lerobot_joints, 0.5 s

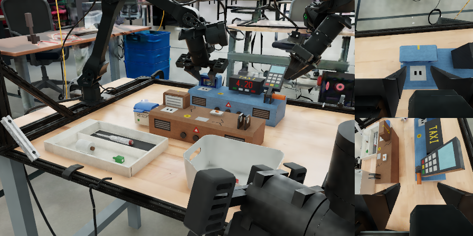R joints -47 85 65 -56 -31 -36, 162 -201 161, -20 50 -84, 96 -6 -27, 79. L joints 19 112 84 -50 -28 -65, 195 93 106, 49 -3 -87, -7 -100 0, 49. Camera -844 -372 426, 81 45 -38, 49 -87 -1
{"right_j1.pos": -47.2, "right_j2.pos": 85.0, "right_j3.pos": 64.5, "right_j4.pos": -55.7, "right_j5.pos": -30.6, "right_j6.pos": -35.9, "right_grip.pos": 99, "left_j1.pos": 18.8, "left_j2.pos": 112.1, "left_j3.pos": 84.1, "left_j4.pos": -49.8, "left_j5.pos": -27.9, "left_j6.pos": -64.9, "left_grip.pos": 62}

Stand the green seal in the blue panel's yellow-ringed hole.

{"right_j1.pos": -47.2, "right_j2.pos": 85.0, "right_j3.pos": 64.5, "right_j4.pos": -55.7, "right_j5.pos": -30.6, "right_j6.pos": -35.9, "right_grip.pos": 100, "left_j1.pos": 17.3, "left_j2.pos": 110.8, "left_j3.pos": 86.6, "left_j4.pos": -54.5, "left_j5.pos": -28.2, "left_j6.pos": -66.6, "left_grip.pos": 100}
